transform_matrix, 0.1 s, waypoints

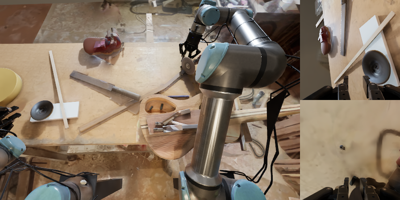R 709 -234 35, -42 24 -88, -55 -83 3, 24. L 320 552 166, 80 -18 -57, -56 13 -82, 30. Camera 77 1 757, 45 -2 -90, -1 -100 1
right matrix: 0.723 -0.550 -0.417 0.709 -0.497 -0.834 0.239 -0.234 -0.479 0.034 -0.877 0.035; gripper: 0.024
left matrix: -0.225 -0.556 0.800 0.320 -0.974 0.131 -0.182 0.552 -0.004 -0.820 -0.572 0.166; gripper: 0.030

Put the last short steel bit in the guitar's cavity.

right matrix: 0.734 -0.550 -0.399 0.705 -0.510 -0.834 0.212 -0.229 -0.449 0.047 -0.892 0.026; gripper: 0.023
left matrix: -0.223 -0.558 0.799 0.320 -0.975 0.128 -0.183 0.552 0.000 -0.820 -0.573 0.166
